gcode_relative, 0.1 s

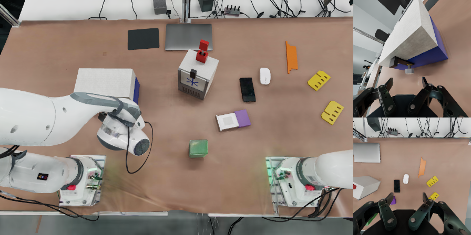R 570 -540 449, 1 1 -100, 1 -100 -1, 85. L 272 380 106, 55 61 -57, 3 -70 -71, 84. Camera -16 32 933, 31 2 -95, 0 -100 -2

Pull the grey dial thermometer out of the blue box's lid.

G4 P0
